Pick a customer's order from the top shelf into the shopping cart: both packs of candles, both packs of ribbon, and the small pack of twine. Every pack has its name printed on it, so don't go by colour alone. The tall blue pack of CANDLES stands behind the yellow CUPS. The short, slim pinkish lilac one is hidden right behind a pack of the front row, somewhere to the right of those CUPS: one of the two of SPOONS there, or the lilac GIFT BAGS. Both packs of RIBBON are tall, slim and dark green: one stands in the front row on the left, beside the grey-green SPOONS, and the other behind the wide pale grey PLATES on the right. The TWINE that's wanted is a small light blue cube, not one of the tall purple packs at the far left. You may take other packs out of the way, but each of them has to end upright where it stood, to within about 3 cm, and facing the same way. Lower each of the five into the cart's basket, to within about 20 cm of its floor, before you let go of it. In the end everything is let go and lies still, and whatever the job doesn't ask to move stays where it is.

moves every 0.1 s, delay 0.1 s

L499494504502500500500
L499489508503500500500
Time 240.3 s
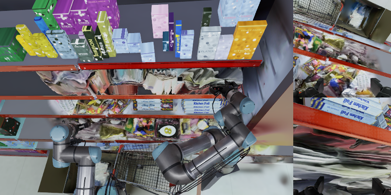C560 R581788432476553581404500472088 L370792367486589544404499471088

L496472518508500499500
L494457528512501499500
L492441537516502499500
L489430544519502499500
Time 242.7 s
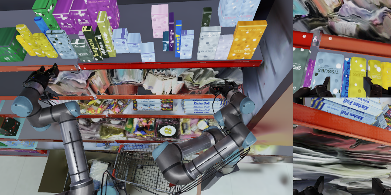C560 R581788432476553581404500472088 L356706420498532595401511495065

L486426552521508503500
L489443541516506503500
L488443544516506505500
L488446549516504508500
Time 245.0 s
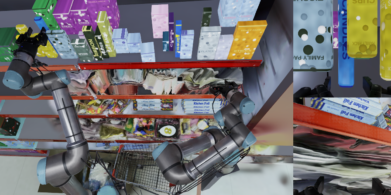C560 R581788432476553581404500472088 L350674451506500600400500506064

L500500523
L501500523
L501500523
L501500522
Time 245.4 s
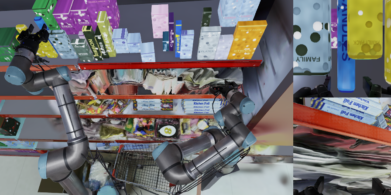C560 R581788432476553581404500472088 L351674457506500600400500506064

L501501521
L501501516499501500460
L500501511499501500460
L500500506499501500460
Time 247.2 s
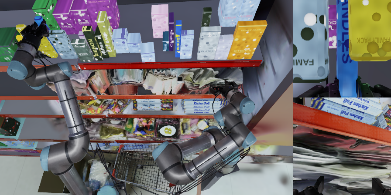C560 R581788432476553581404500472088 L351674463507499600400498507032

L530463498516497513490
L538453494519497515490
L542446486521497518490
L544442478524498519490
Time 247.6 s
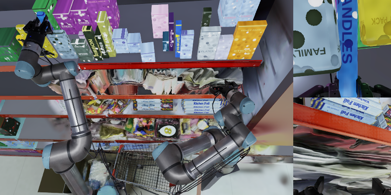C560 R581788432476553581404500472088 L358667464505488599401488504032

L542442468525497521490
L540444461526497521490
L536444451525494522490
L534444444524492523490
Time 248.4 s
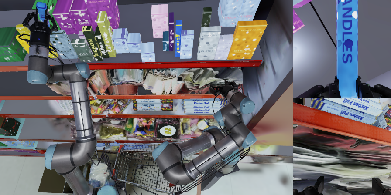C560 R581788432476553581404500472088 L375641445506455589411457484032

L508453438496481515490
L505463449495484512490
L503474463496489508490
L501484476498493505490
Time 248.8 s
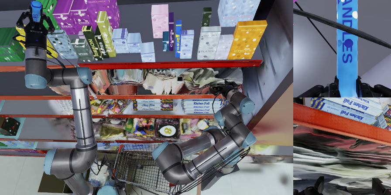C560 R581788432476553581404500472088 L377631433499456590420447473032

L501491487499497502490
L500495492
L500496495
L500497496
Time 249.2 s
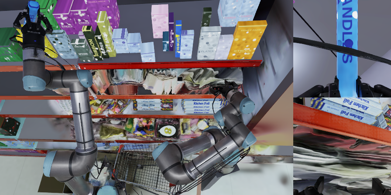C560 R581788432476553581404500472088 L377628429497457590422444471032

L500498498
hold
hold
hold
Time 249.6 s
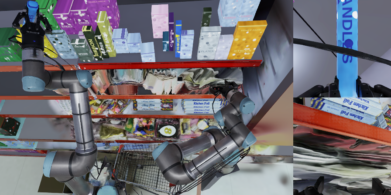C560 R581788432476553581404500472088 L377627428497457590422444471032

hold
hold
hold
L500502501
L500502502
L500502502
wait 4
L500501500
L502506500497500501490
L505514500495501502490
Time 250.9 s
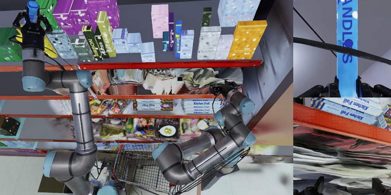C560 R581788432476553581404500472088 L377628428497457590422444471032

L509523499491501504490
L513534498488502505490
L517547497484503507490
L520562494481504508490
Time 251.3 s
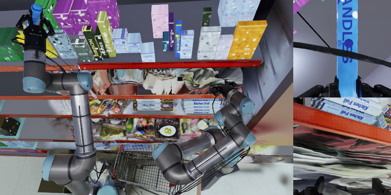C560 R581788432476553581404500472088 L379633429498463593424440475032

L522576490478505509490
L524591484476506510490
L526606478474507510490
L528621471472508511490
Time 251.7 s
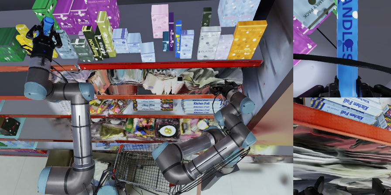C560 R581788432476553581404500472088 L383650427504480598428432489032

L522597475478507508490
L522606470478507508490
L522617464477508509490
L524635456475509509490
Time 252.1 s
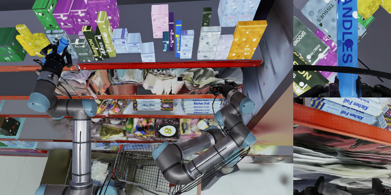C560 R581788432476553581404500472088 L389676421510501599434426508032

L519609462480508507490
L520619456479509507490
L519627451478509507490
L515601460483507506490
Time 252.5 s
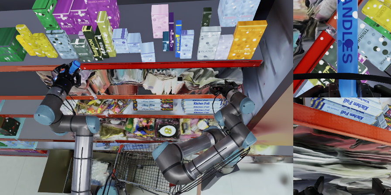C560 R581788432476553581404500472088 L394705412516520597440424526032

L516612455482508506490
L516618451481509506490
L513594460485507505490
L513601456484508505490
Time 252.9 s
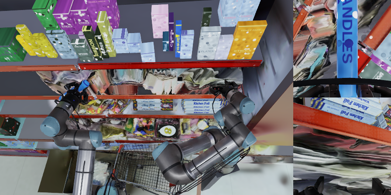C560 R581788432476553581404500472088 L397733401521536591447426542032

L512602455485508504490
L512604453485508504490
L511599455486507503490
L509585460488506503490
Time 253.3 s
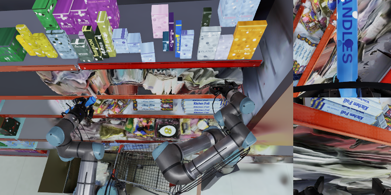C560 R581788432476553581404500472088 L400757390525548584453430554032

L507563470491505502490
L504541480494503501490
L503523488496502501490
L502511494
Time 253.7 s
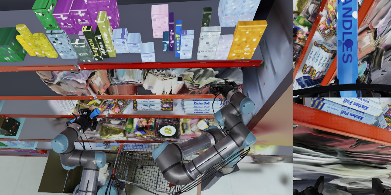C560 R581788432476553581404500472088 L401774383527556579456434562032

L501505497
L501502498
hold
hold
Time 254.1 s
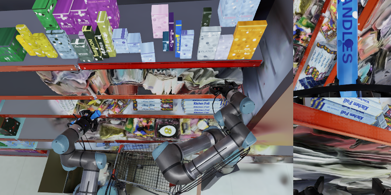C560 R581788432476553581404500472088 L402776382527557577457435563032

L501503502
L505512510498502500490
L512527521496504500490
L520546534492506500490
L529568544489509500490
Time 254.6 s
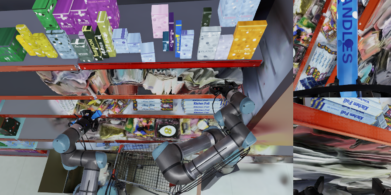C560 R581788432476553581404500472088 L403779383528558576458436564032

L538590552486511500490
L546613554483514499490
L537593542486511499490
L542608537484512499490
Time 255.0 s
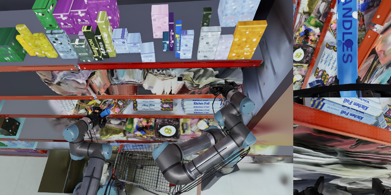C560 R581788432476553581404500472088 L411798395534566567464443574032

L546624530482514499490
L537602522486511499490
L543621515483513499490
L547636503481515499490
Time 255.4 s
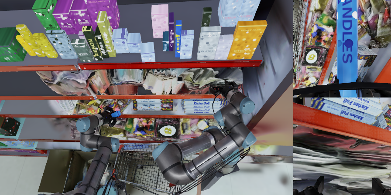C560 R581788432476553581404500472088 L421825403540574554472454584032

L538611499484512499490
L541628487481514498490
L542638472479514498490
L533611474483512498490
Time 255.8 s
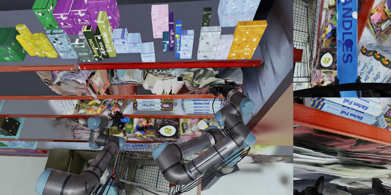C560 R581788432476553581404500472088 L431854403546581537482467593032

L534622459481513498490
L532626444480513498490
L524600452484511498490
L523604438482511498490
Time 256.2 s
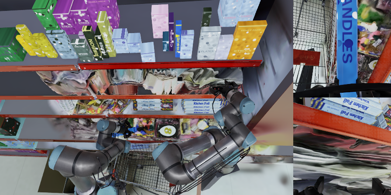C560 R581788432476553581404500472088 L440884394550585519492483598032

L520602427481512497490
L518603414479512497490
L513579430484509498490
L509573426484509498490
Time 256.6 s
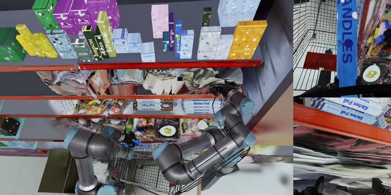C560 R581788432476553581404500472088 L444909378552585501501498600032

L506564425485508498490
L504558424485508498490
L502551427486507498490
L500540437488506498490
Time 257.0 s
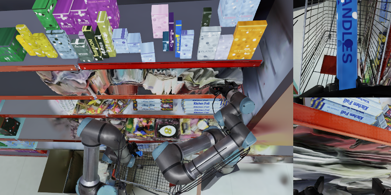C560 R581788432476553581404500472088 L446925360553584486509511599032

L499528453491504499490
L499517469494503499490
L500510482496502499490
L500505491
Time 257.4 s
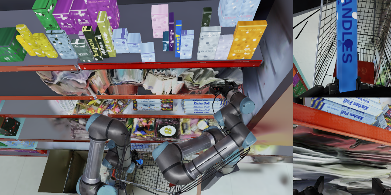C560 R581788432476553581404500472088 L446933347553582477513519597032

L500503496
L500502498
hold
hold
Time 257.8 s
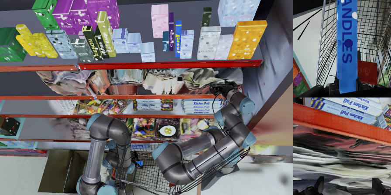C560 R581788432476553581404500472088 L446934346553581475514521597032

hold
L502506503500501501490
L507524508500505503490
L515551515500510506490
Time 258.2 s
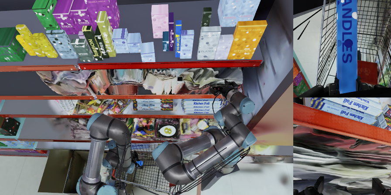C560 R581788432476553581404500472088 L446934346553581475514521597032

L523585520501517510490
L529617522501524513490
L525600517501520511490
L526620512501524512490
